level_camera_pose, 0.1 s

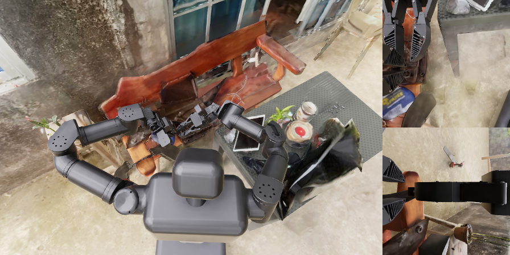R -47 1069 561, -82 42 -38, -42 -1 91, 23. L -82 1045 547, 38 91 18, -81 42 -40, 5. Camera 1223, 1 87 49, 100 -1 0
R488767390418542462458499591023 L480761387538591518419542460005

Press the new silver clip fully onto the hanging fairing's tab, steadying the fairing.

R488767390418542462458499591024 L470760382536591517427540445000
